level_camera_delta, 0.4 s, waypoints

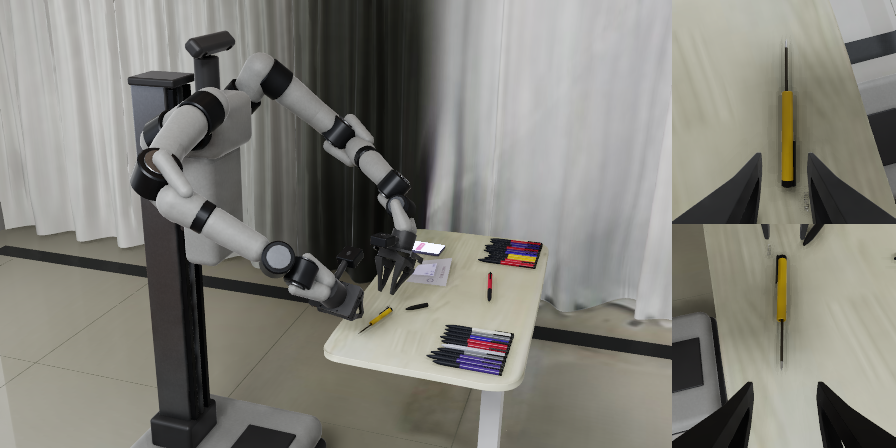R 33 743 1499, 41 68 61, 83 0 -56, 40. L 116 747 1622, -32 83 -46, -82 0 57, 28. Camera 817, 0 34 94, 100 0 0

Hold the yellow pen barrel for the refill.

R500500500500500500501 L500497502501500501502
